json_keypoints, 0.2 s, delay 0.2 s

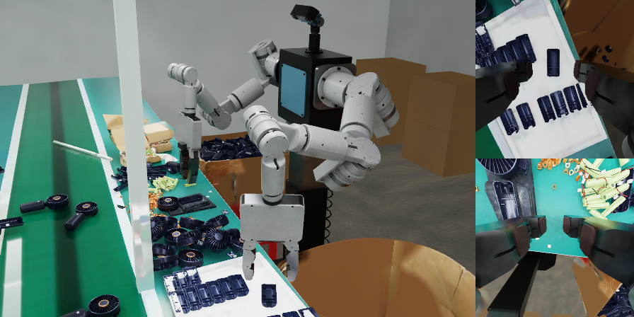R 472 -173 69, 5 0 -100, 11 -99 0, 46. L 462 665 114, -13 -30 -95, -91 42 -1, 101. Camera 949 1736 879, -32 -88 -34, -94 34 0
{"right": {"points": [465.2, -173.2, 188.9, 468.2, -139.9, 69.0, 475.2, -205.7, 69.1]}, "left": {"points": [476.9, 700.9, 227.4, 406.7, 690.2, 113.1, 517.1, 639.4, 114.7]}}

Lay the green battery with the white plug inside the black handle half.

{"right": {"points": [438.7, -256.4, 171.7, 440.7, -225.1, 51.6, 447.4, -288.2, 52.0]}, "left": {"points": [477.2, 700.8, 227.3, 406.8, 690.1, 113.2, 517.0, 639.4, 114.5]}}
